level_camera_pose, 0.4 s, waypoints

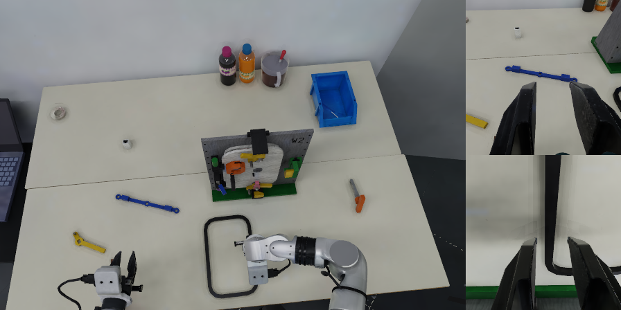R 32 982 201, -4 97 25, -99 -1 -11, 25. L -270 837 149, 0 33 94, 100 -1 0, 27. Camera 1017, -2 90 44, 100 2 0
R508745300496597525401499489025 L433709287500533594600499500027

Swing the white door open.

R508751301497597526401500489025
